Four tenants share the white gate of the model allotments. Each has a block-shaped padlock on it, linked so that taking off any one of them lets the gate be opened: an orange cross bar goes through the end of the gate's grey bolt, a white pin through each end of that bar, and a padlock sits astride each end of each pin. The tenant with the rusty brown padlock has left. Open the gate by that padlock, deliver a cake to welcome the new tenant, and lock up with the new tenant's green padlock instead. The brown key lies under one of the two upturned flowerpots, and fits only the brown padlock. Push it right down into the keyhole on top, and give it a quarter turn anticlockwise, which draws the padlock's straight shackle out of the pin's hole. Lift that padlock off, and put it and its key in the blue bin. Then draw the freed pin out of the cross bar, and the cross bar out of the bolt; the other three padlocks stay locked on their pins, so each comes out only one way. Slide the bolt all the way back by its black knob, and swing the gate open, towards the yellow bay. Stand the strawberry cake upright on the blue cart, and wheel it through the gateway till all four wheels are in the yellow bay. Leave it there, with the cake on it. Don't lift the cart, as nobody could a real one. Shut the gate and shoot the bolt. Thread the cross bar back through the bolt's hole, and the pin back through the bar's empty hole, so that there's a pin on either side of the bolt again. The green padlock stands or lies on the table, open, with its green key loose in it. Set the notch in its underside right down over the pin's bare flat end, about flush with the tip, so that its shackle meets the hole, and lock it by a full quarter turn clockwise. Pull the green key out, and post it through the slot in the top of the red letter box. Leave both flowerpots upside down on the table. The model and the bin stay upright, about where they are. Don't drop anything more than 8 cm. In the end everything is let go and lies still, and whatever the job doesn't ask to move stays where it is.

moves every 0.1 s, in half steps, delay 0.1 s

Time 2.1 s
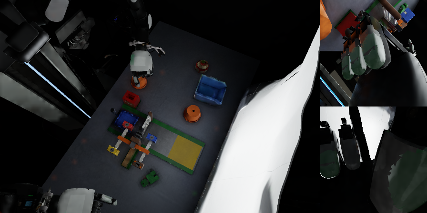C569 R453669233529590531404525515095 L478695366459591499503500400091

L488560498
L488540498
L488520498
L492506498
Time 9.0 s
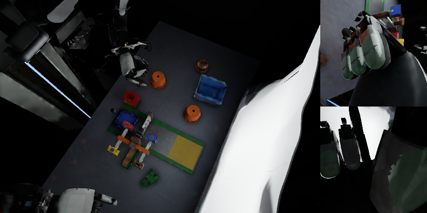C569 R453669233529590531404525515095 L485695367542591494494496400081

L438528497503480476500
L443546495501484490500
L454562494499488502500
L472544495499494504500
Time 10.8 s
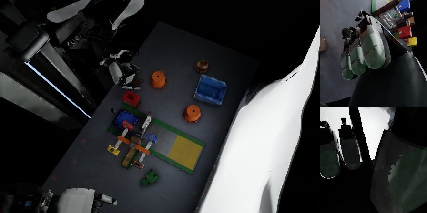C569 R453669233529590531404525515095 L475703367559581504507500400080

L499502502500500500487
L500500500500500500487
L500500500500500500487
L499500502500500500487
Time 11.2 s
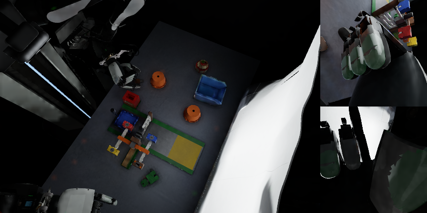C569 R453669233529590531404525515095 L475703367559581504507500400061

L499500502502500501488
L499500502502500501492
hold
hold
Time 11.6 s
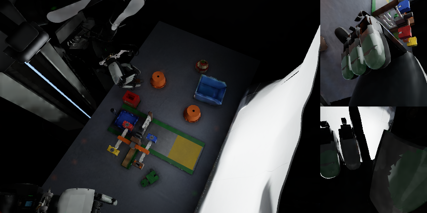C569 R453669233529590531404525515095 L475703367559581504507500400048

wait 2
L498514499
L498528499
L498536499
L497538497497502501500
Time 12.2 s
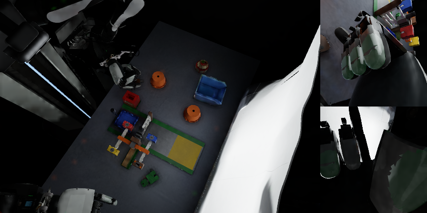C569 R453669233529590531404525515095 L475706367559581504507500400048

L497524497
L496510499
L496506499
L496506499
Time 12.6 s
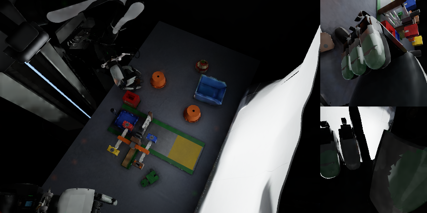C569 R453669233529590531404525515095 L475709367559580504507499400048

L497504497
L499504497
L496506499
L496506499
L499504497
L496506499
L496506499
L496504499
L499504497
L497508497501502503460
L496510499501502503460
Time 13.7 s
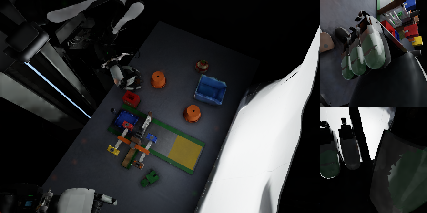C569 R453669233529590531404525515095 L475709367559581504507500400040

L499506497500502500469
L499504497500500500480
L498484499500500500480
L498464499502500501480
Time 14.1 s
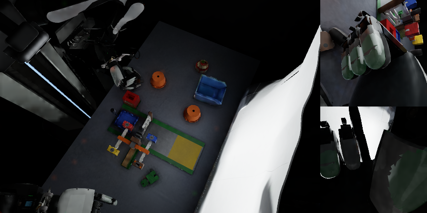C569 R453669233529590531404525515095 L475709367559581503506500400024

L500452500
L508448502
L510466503
L508484501
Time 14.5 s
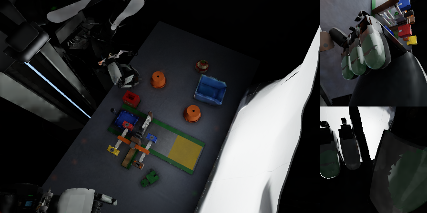C569 R453669233529590531404525515095 L473703366557582504507500400024

L506494502
hold
hold
hold
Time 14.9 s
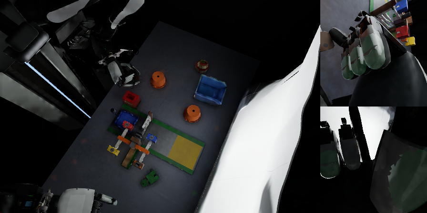C569 R453669233529590531404525515095 L474701366558581504507500400024

hold
L502478480501492515490
L503456459505484531490
L511430440502484532490
L521418440500486532490
L527420448496492532490
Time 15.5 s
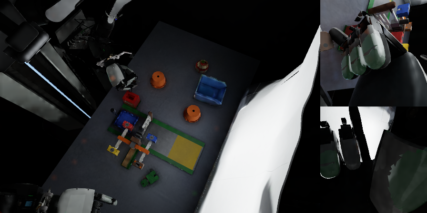C569 R453669233529590531404525515095 L471696358535593510515505401024

L533420454492498531490
L539430470496504526490
L541442482499508523490
L540456494505506516490
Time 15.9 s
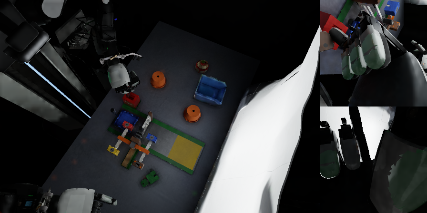C569 R453669233529590531404525515095 L470686348507600504515503401024

L541466496510502509490
L528472492511496512490
L519476487513494512490
L509476480515488513490
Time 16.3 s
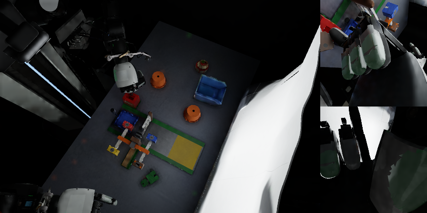C569 R453669233529590531404525515095 L475679346491599511513512401024

L508476475518484510490
L520468462518478495490
L513462447512468495490
L508462421502466501490
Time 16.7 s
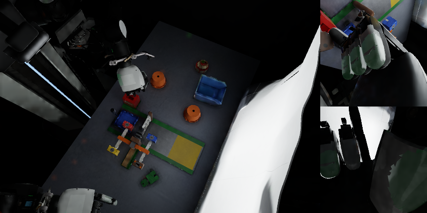C569 R453669233529590531404525515095 L476675343478596518531524408024

L505462399493462510490
L504474403490474512490
L500486414490486512490
L497496409486482517490
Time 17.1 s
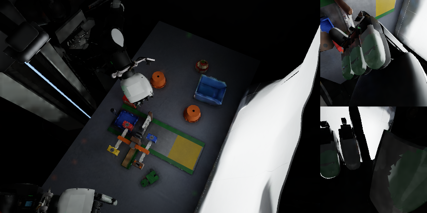C569 R453669233529590531404525515095 L478669328468594507552524418024

L503498398481476519490
L505498397480478517490
L502500402483480514490
L500502414484484510490
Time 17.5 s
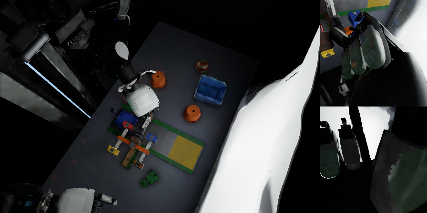C569 R453669233529590531404525515095 L479669311455588486565521427024

L498502420485486508490
L500508401479478506490
L503512379473472506490
L499520365471474499490
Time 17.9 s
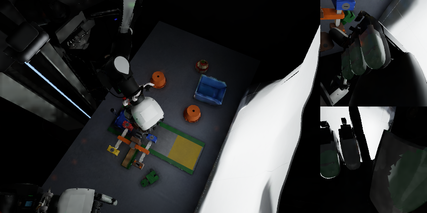C569 R453669233529590531404525515095 L481669294453581464576516437024

L495524358470474497490
L487524374477480495490
L481524393481486494490
L478530430489494496490
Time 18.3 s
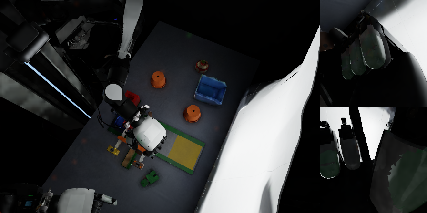C569 R453669233529590531404525515095 L484672271464571439588504453024

L481538460495500496490
L485526481
L494512494
L499500496
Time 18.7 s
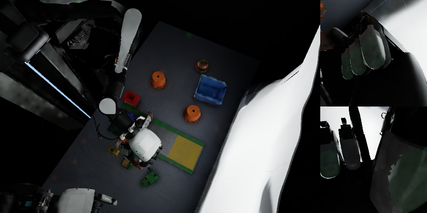C569 R453669233529590531404525515095 L481678264466569436589501454024

L501498496
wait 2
L501498498
L501498498
L503498499
hold
L499508496499498502490
L497518495497498503490
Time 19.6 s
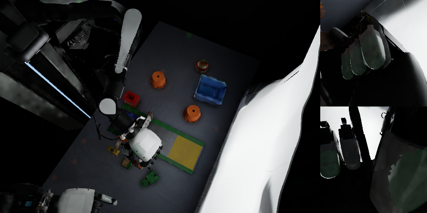C569 R453669233529590531404525515095 L481678264467569435589501455024

L497524495
L498526499
L498524499
L498522499
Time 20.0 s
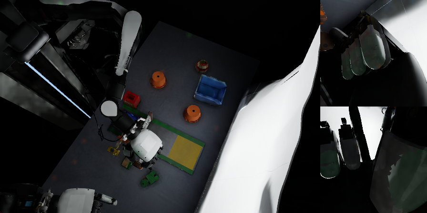C569 R453669233529590531404525515095 L482681263467567434590500456024

L497518501
L498508499
hold
hold
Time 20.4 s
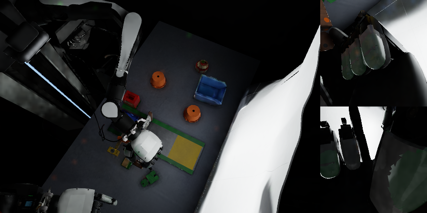C569 R453669233529590531404525515095 L482684264467567434590501456024

L499500497499500502524
L499500497500500500524
L498500499500500500517
L498500499500500500511
L498500499500500500508
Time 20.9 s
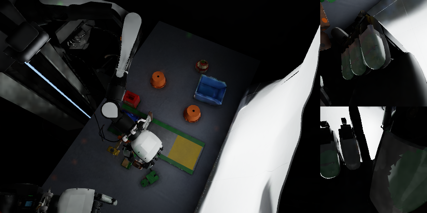C569 R453669233529590531404525515095 L481684263466567434589501455035

L498500499500500500506
L498500499500500500506
L499500497500500500505
L498500499499500502505
L496498499503524499505
L498498499504546495500
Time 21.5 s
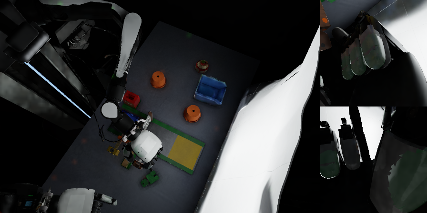C569 R453669233529590531404525515095 L480684263464568436588501452037

L503496499501560492500
L524494503498564487500
L535498509497566482500
L542500513495564482500
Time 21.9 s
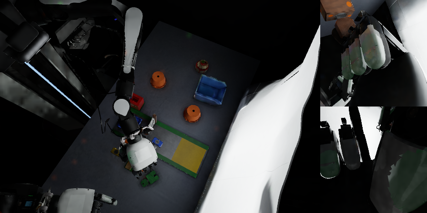C569 R453669233529590531404525515095 L474683261441569457558498418038

L542504513497560482500
L525502508499560489500
L510498501503562490500
L498494493503562490500
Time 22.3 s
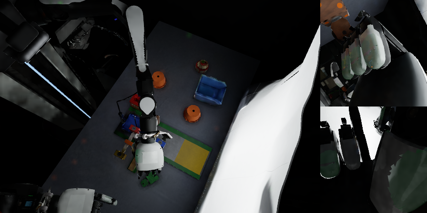C569 R453669233529590531404525515095 L481684264437575482519493402038

L491494489501562492500
L487496488498560493500
L485496487497552495500
L481496486499544497500
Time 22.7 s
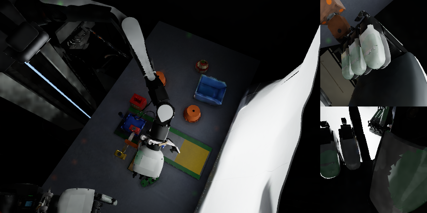C569 R453669233529590531404525515095 L483683264440580508478493403038

L481496486500526500500
L481498486500510500500
L487498489
L493498496
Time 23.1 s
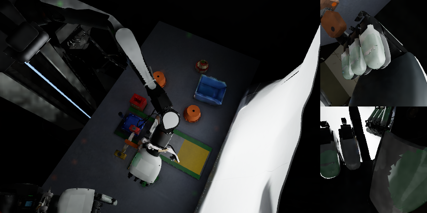C569 R453669233529590531404525515095 L481683263443580516464494407038

hold
hold
hold
hold
L499476504498502499494
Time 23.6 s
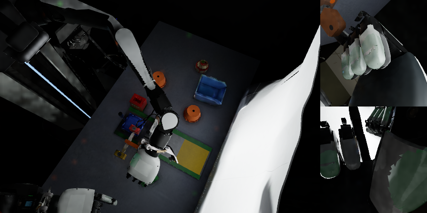C569 R453669233529590531404525515095 L480683263443580517464494407038

L497456510497504497494
L507462532490516486500
L524482556487526475500
L539500584483534467500
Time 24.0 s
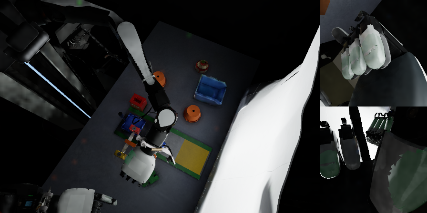C569 R453669233529590531404525515095 L479677264450585517454491411037

L544508598479540462500
L544508606474540464500
L547510611471538466500
L541518601477530474500
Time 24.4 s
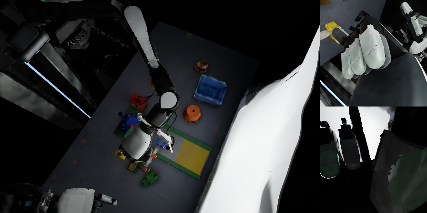C569 R453669233529590531404525515095 L484677276477597511430492429037

L539522590483524482500
L526534557492512491500
L515544532499502497500
L505530512
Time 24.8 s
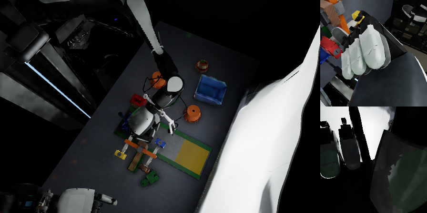C569 R453669233529590531404525515095 L490683292494600500417495445037

L498512506
hold
hold
hold
L500502500502500501465
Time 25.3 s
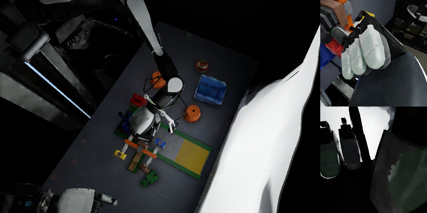C569 R453669233529590531404525515095 L490686293494600500417495445037

L500502500502500501465
L498500499500500500479
L500500500500500500488
L500500500500500500488
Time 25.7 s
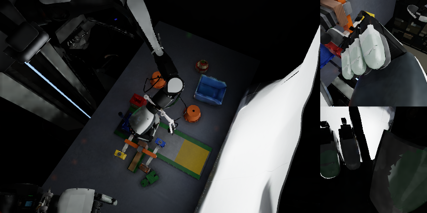C569 R453669233529590531404525515095 L490686293494600500417495445016

L500500500500500500488
L492500506
L482500511
L474500515
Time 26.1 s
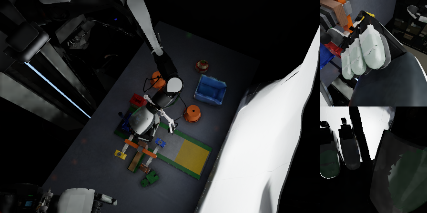C569 R453669233529590531404525515095 L490686293495600500417496444016

L469498518
L464498520
L462498521501504504490
L468498515501504504490
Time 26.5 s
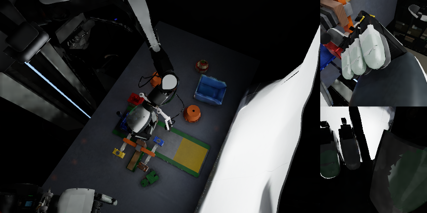C569 R453669233529590531404525515095 L488686295498600499418497442016

L475498511502504507490
L481498507502504507490
L482498505502504507490
L482498505502504507490
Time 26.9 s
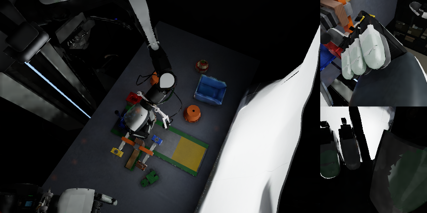C569 R453669233529590531404525515095 L487686296498600499418498442016

L482498505502504507490
L482498505502504507490
L482498505502504507490
L484498503501504504490
L487498502
L489500501
L492500499
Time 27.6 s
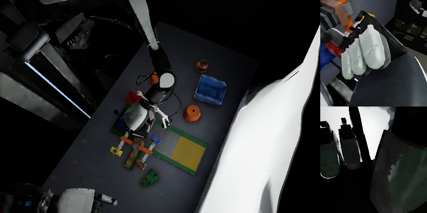C569 R453669233529590531404525515095 L486686297496600500418497443016

L492498499
L492498499
L492500499
L494500500
L492498499
L492498499
L494500500
L494500498
L494498498
L494498498
L494500498499502502528
L494500498499502502528
L494500498499502502520
L508504494499498496513
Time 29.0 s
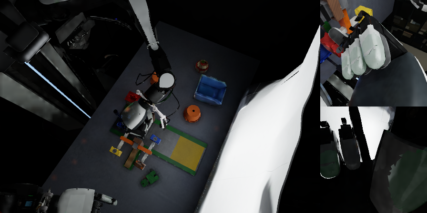C569 R453669233529590531404525515095 L482685297492600500417493445027

L514504496500496494509
L516504497498496493507
L516504495498496493505
L518504497500496494505
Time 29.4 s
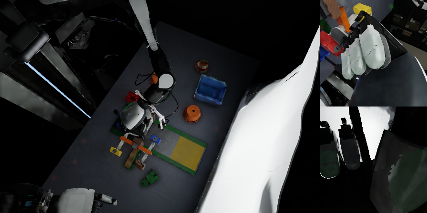C569 R453669233529590531404525515095 L481685297491600501416493446033

L520504498500496494500
L521480494498496493500
L519458491498496493500
L518446470499488497500
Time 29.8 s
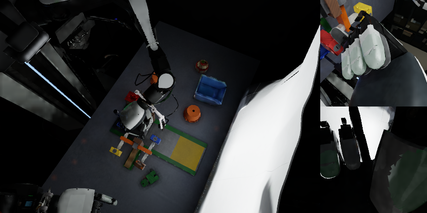C569 R453669233529590531404525515095 L481683297491600502416493446034

L517448453502482501500
L517456434504476501500
L511462420503476503500
L509478419501480503500
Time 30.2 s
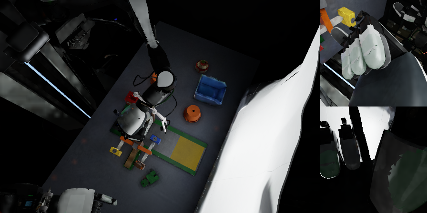C569 R453669233529590531404525515095 L481673291484598506424491436034

L508492427502484501500
L507500433502484501500
L507502433501484503500
L506510422503480505500
